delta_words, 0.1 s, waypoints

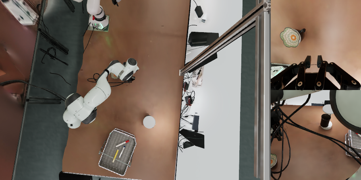R -86 1344 226, -16 97 -17, 98 14 -11, 20. Camera 1531, 0 100 10, 100 0 0

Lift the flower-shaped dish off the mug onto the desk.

R left 11 up 2 away 8 tipaway 2 ccw 4 tipleft 2 close 1
